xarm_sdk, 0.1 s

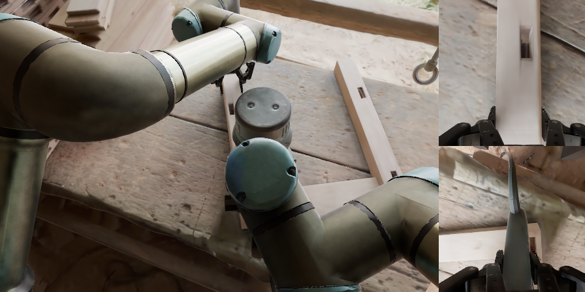R 302 -9 161, 25 -3 -97, -12 99 -6, 35. L 706 111 28, -14 -4 -99, -23 97 0, 52. Camera 71 -1 768, 50 14 -85, 14 -99 -8
right.set_servo_cartesian([302.4, -9.5, 161.0, -176.4, 14.2, -172.3])
right.set_gripper_position(336)
left.set_servo_cartesian([705.8, 111.0, 28.5, -179.8, -8.6, -166.6])
left.set_gripper_position(501)

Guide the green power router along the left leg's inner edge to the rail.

right.set_servo_cartesian([299.0, -10.0, 159.9, -176.3, 14.0, -172.1])
right.set_gripper_position(4)
left.set_gripper_position(110)
